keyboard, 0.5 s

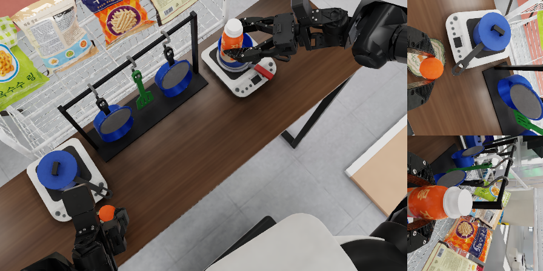R 57 838 517, -92 37 8, 9 0 100, 49. L -217 902 110, -16 87 46, 94 0 34, 38. Camera 1040, 0 95 32, 100 0 0

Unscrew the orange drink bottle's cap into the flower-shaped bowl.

R> d12 f20 w46 q4 x43 L> a20 f43 s17 q2 x7
